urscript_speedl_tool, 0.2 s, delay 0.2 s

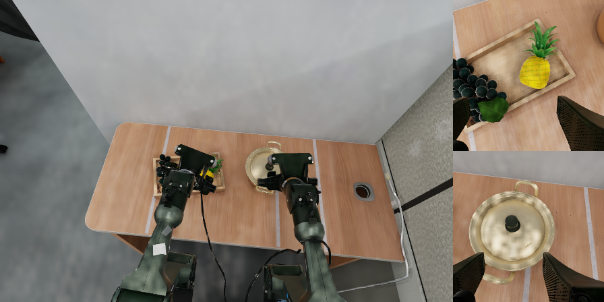R 189 752 349, 0 80 60, 100 -1 2, 56. L -88 769 351, 4 88 48, 94 14 -32, 85. Camera 931, 2 86 50, 100 -3 0

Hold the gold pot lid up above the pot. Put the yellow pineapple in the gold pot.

speedl(in_tool([0.047, -0.013, 0.067, 0.02, -0.25, 0.00]), a=5) # right
rq_move(111) # right
speedl(in_tool([0.034, 0.007, 0.061, -0.13, -0.36, 0.11]), a=5) # left
rq_move(39) # left
